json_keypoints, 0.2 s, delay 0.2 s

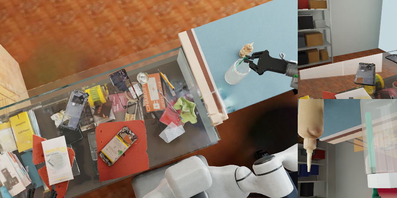R 373 -359 182, 62 74 -27, -77 64 0, 10. L 201 478 117, 85 -40 -34, -42 -91 0, 62. Camera 157 100 1252, 19 -7 -98, -35 -94 0
{"right": {"points": [299.2, -447.6, 214.9, 384.9, -368.8, 182.2, 361.9, -349.5, 182.1]}, "left": {"points": [99.1, 525.8, 158.2, 184.1, 441.3, 117.1, 218.5, 515.3, 117.1]}}

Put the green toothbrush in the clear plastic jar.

{"right": {"points": [299.7, -448.0, 209.3, 390.4, -373.6, 176.1, 357.2, -345.7, 176.1]}, "left": {"points": [99.1, 525.7, 158.0, 184.1, 440.9, 116.9, 218.6, 515.3, 116.9]}}
